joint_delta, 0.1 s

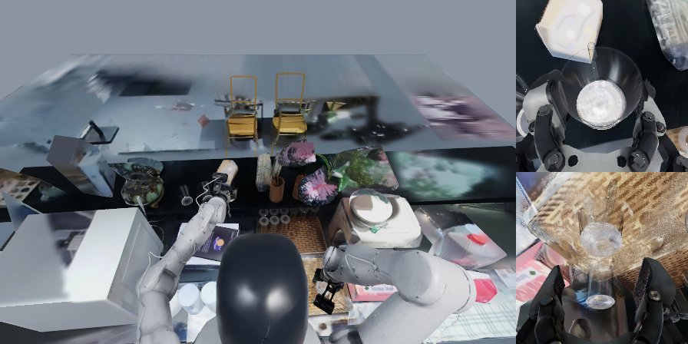R joints 79 -67 -92 -136 -73 -28 -9, 264 -283 182, 2 -1 -100, 55 83 0, 83. L joints 25 -67 -41 -75 42 25 -40, 703 136 279, 88 -16 -45, -18 -98 1, 75. Camera -45 -8 1196, 68 -1 -73, -3 -100 -1

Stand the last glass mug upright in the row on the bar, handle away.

R496502500500499502500499 L500499501501501500501459
